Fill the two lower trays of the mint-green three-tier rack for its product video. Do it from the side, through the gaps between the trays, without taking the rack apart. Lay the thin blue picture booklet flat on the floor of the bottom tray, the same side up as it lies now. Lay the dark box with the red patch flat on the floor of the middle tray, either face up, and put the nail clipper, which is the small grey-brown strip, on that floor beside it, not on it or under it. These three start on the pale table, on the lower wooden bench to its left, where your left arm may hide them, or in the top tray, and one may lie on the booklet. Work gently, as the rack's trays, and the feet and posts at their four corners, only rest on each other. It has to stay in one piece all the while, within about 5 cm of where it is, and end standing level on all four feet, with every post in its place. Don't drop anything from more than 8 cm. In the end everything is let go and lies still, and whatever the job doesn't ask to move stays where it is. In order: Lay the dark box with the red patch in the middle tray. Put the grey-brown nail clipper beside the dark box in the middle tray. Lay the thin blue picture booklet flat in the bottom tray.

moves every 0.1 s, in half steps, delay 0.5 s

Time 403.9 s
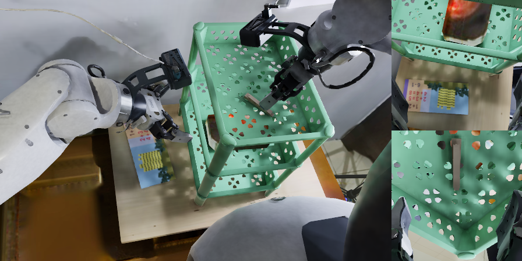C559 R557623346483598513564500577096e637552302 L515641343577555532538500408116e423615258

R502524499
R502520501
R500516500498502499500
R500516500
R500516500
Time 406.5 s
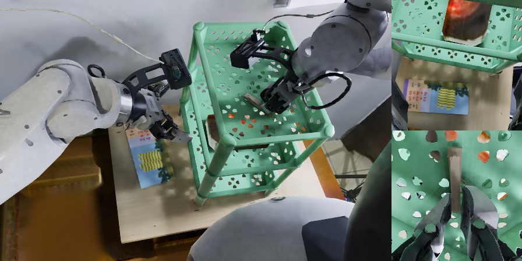C559 R556636346484598513564500577009e635554305 L515641343577555532538500408116e423615258

hold
R500468500
R500436500
R503404509507502498493
R512396514512502493493
R529424523523502486493
R545456530529504479493
R554480529530506476493
R557486527531506474493e481466446
R559488532532502478493e489472445
R563488542533500481493
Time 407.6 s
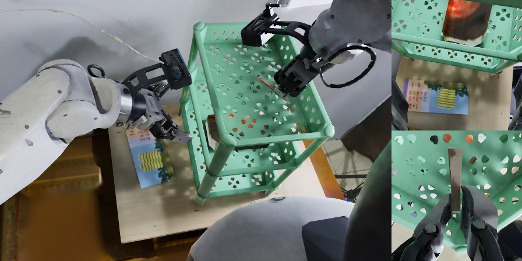C559 R559620347489598517565494576009e635550299 L515641343577555532538500408116e423615258

R540494527520500489493
R536498527518492497493
R545494545525486501493
R542498533520490502493
R538502534519486508493
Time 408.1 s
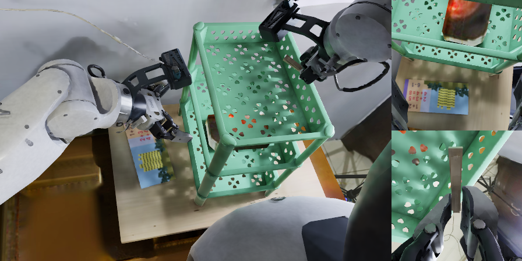C559 R573615356509590544563461567009e634544289 L515641343577555532538500408116e423615258

R540500547522478511493
R533504531512486508493
R531504530512486510493
R534500548519476514493
R541506552517474520493
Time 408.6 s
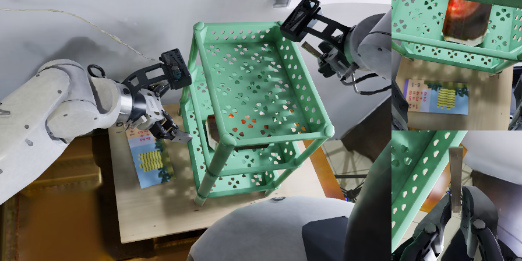C559 R582614365506579561556447563009e642547284 L515641343577555532538500408116e423615258

R540508549517474520493
R538504549517474522493
R537504551515474521493e559606497
R537504551513472520493e549606504
R535504550512472522493
